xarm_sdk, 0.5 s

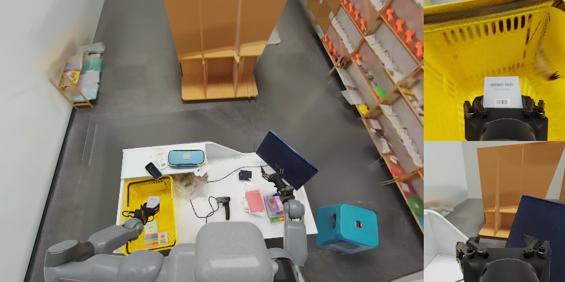R 528 -336 282, 92 25 -29, 26 -97 -2, 89. L 356 387 88, 63 -9 -77, -14 -99 0, 75. Camera 50 -5 1488, 47 0 -88, -2 -100 -2
right.set_servo_cartesian([527.7, -335.5, 282.3, -176.1, -73.2, 11.3])
right.set_gripper_position(850)
left.set_servo_cartesian([356.4, 387.0, 87.6, 179.7, -39.6, -7.9])
left.set_gripper_position(710)

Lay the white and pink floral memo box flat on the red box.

left.set_servo_cartesian([358.9, 384.7, 125.1, 184.0, -38.1, -7.8])
left.set_gripper_position(325)
